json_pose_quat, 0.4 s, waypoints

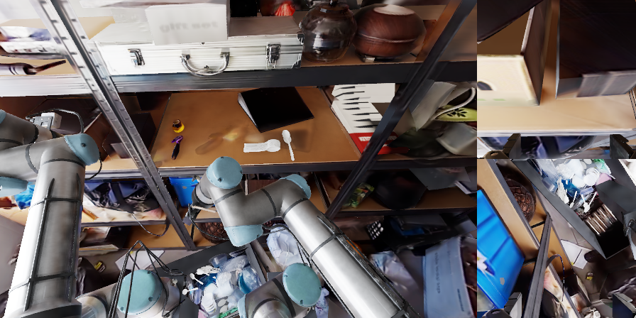R 224 88 9, 22 42 -88, -91 42 -3, 88. L 380 464 120, 48 -3 -88, -3 -100 2, 88. Camera -129 -66 637, 67 -1 -74, -3 -100 -2
{"right": {"position": [0.224, 0.088, 0.009], "rotation": [0.212, -0.527, 0.814, 0.120], "gripper": 0.088}, "left": {"position": [0.380, 0.464, 0.120], "rotation": [0.012, 0.969, -0.010, 0.246], "gripper": 0.088}}

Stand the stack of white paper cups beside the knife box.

{"right": {"position": [0.276, 0.160, -0.150], "rotation": [0.152, -0.729, 0.662, 0.089]}}
